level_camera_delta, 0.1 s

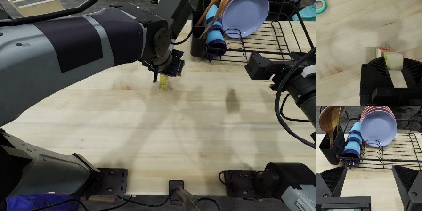R 304 305 284, 0 25 97, 100 0 0, 93. L 26 410 317, 18 89 42, 94 -2 -35, 30. Camera 526, 0 91 41, 100 0 0

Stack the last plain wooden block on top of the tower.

R500500500500500500499 L496510503501496501493
